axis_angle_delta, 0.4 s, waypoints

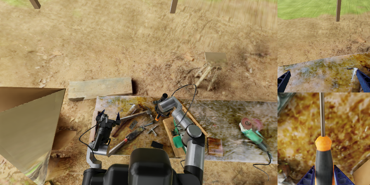R 493 -145 33, 13 5 -99, -48 -87 -11, 29. L 439 225 205, 95 -13 -27, -14 -99 -1, 103. Camera 73 20 1327, 43 1 -91, 4 -100 1

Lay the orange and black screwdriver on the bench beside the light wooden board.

right position: 0.1 0.0 -1.1; rotation: -0.27 0.54 0.79 0.1; gripper: 0.0
